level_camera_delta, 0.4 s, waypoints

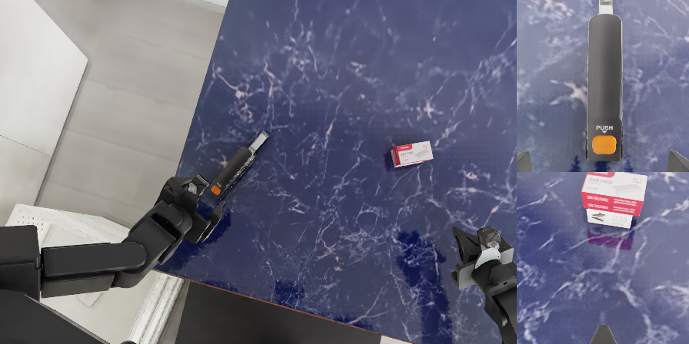R 369 983 14, -28 65 71, 93 1 37, 0. L -102 1001 90, 44 72 54, 77 0 -63, 71. Camera 1111, 0 99 13, 100 0 0

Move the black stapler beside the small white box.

R500500500500500500500 L496513492502500499501
